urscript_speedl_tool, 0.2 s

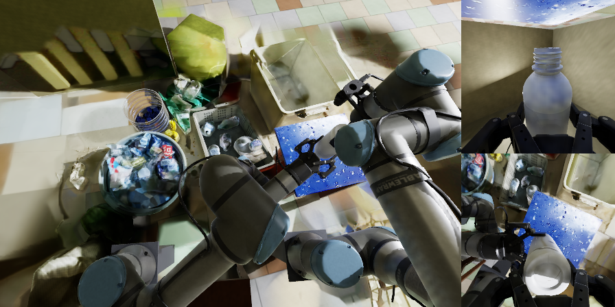R 362 621 267, 0 100 0, 78 0 63, 68. L 365 698 270, 76 -20 61, -63 0 78, 72. Camera 1333, 3 95 32, 100 -3 0

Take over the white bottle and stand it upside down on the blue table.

speedl(in_tool([0.000, 0.010, 0.001, 0.00, 0.00, 0.00]), a=5) # right
rq_move(174) # right
speedl(in_tool([-0.020, -0.002, -0.098, -0.02, 0.00, 0.01]), a=5) # left
rq_move(1) # left
